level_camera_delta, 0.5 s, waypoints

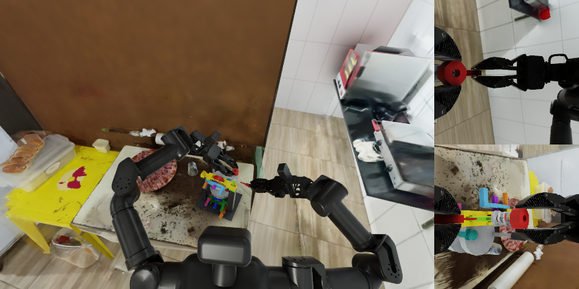R 183 853 531, -79 50 36, 42 0 91, 12. L 90 797 573, 78 50 -36, -42 0 -91, 32. Camera 1207, 1 73 68, 100 -2 0

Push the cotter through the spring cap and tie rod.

R500500500500500500488 L500524500500500500468
